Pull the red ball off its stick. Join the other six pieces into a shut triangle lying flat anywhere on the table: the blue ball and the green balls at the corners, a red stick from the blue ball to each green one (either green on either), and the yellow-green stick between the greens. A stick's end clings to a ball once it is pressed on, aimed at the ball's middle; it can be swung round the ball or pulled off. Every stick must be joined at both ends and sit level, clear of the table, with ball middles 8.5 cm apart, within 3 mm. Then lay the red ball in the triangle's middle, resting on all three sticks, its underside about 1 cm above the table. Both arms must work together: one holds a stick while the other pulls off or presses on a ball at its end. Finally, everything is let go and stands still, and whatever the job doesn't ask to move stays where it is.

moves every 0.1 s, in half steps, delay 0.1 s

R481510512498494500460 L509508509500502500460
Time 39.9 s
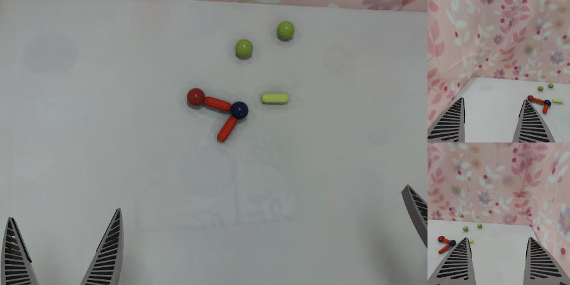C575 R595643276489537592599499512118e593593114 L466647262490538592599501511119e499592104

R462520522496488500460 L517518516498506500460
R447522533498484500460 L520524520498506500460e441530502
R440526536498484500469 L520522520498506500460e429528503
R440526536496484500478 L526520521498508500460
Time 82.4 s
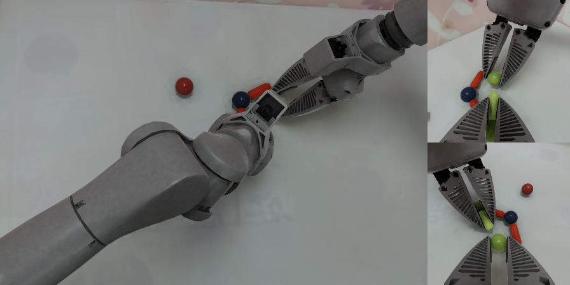C575 R546695317452586482466501594033e619595258 L539695308535584542576501435017e442605230

R497496508 L500504496
R497494506
R500496502
hold
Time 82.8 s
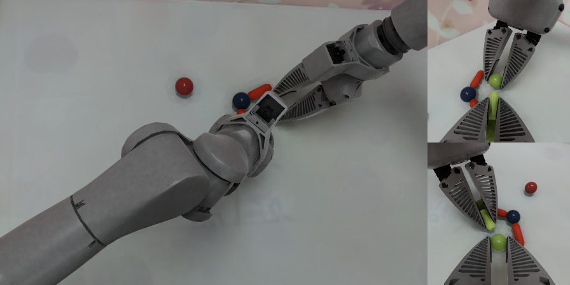C575 R546696317452586482465500594033e619595258 L539695308535584541576500435017e442604231

hold
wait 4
R496496498
R493492493
R493494493
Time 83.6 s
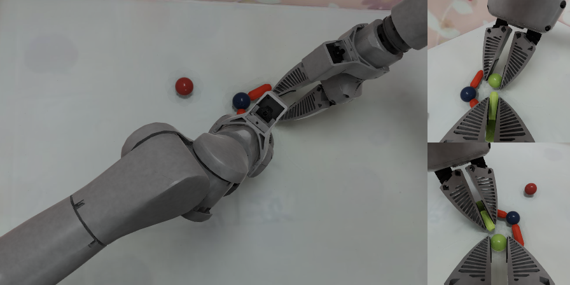C575 R546695316452586482465500594033e619594258 L539695308535584541576500435017e442604231

R495498493
R493500493
R493500491
R491500489
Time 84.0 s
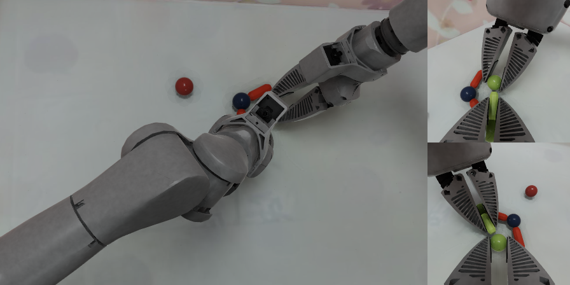C575 R545694316452586482465500594033e621593258 L539695308535584541576500435017e442604231

R495500491
hold
Re497492506
Re497492506
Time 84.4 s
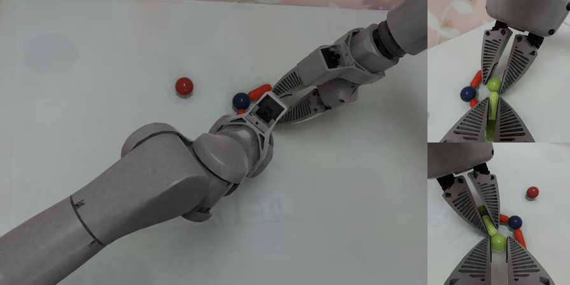C575 R544695314452586482466500594033e622593258 L539696308535584541576500435017e442604231

R498496502
hold
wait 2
L500498500500500500514
L500500500500500500512
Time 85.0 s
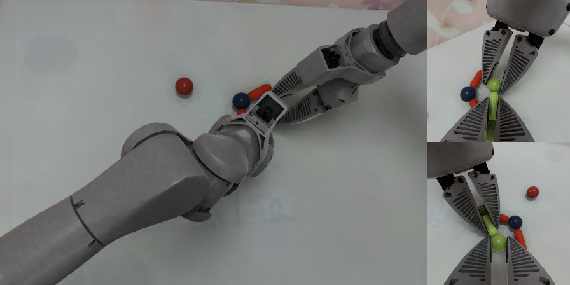C575 R544694314452586482465500594033e622592258 L539695308535584541576500435017e442604231

L500500500500502500511
hold
hold
hold
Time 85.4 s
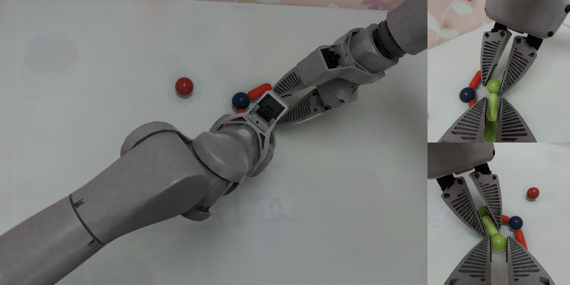C575 R544694314452586482465500594033e622592258 L539695308535584541576500435027e442604231

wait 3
L493480491
L484462480
L489458507500510498517
L496464536500520498517
L490472543504512500509
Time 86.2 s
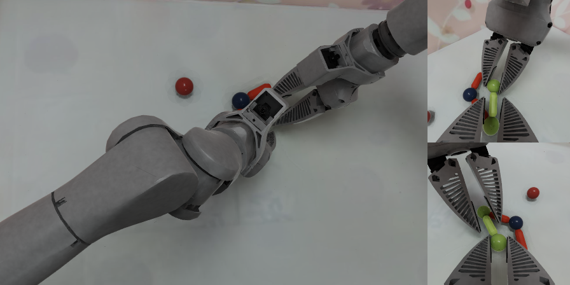C575 R544694314452586482465500594033e622592258 L538689308539584539572499431039e439600231

R506500501 L497486548504510498500
R512500499 L507502547502514498500e511460533
R512500499 L508494557502512498500e515460536
R508500497 L509486553504510496500
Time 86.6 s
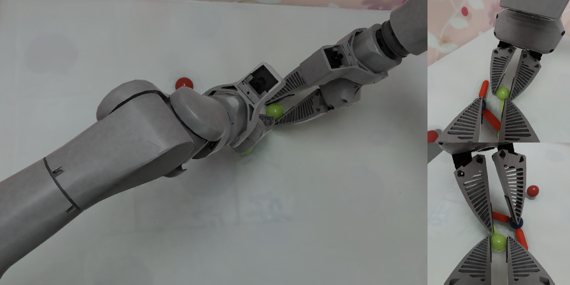C575 R545694315452586482466500594033e622592258 L538688316542583536565500424043e440593237

R506500497 L508490539504508496500
R506500497 L505496527502506498500
R511500495e504490502 L505496515
R515500495e506488503 L505496507
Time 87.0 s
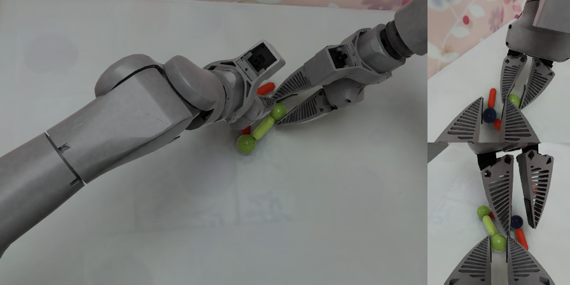C575 R547695314452586482466500594033e623591258 L539687323545582535561500421043e442589240

R510494505 L504498500
R508494503
R510498499
R510498499
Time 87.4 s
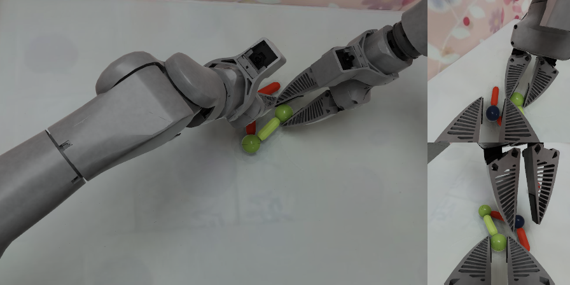C575 R549694314452586482466500594033e625590258 L539687323546582535561500421043e442589241

R510500497
R508500497
R506500497
R502500496
